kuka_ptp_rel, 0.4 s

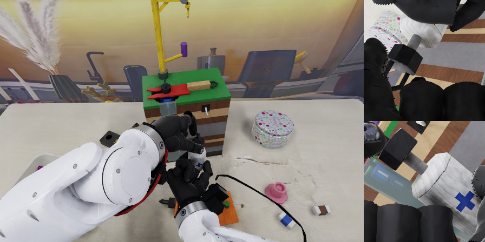R joints -76 -59 16 -117 -168 -35 47, 397 -34 191, 85 -52 -10, -52 -85 0, 39, tips -38 -119 208, -23 -160 207, -30 -119 117, -5 -123 123, 0 -119 94. L joints 60 -54 -36 -130 31 56 -25, 398 -29 256, 12 -77 -63, 98 21 -7, 37, tips -11 116 221, -3 157 210, -11 112 130, -3 124 111, 16 121 105. Camera 71 -10 673, 69 2 -72, -2 -100 -4

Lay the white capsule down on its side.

R: GRIP(0.0)
L: PTP_REL {A1 0.20, A2 -1.17, A3 0.63, A4 1.01, A5 0.97, A6 -0.08, A7 0.25}
L: GRIP(40.1)
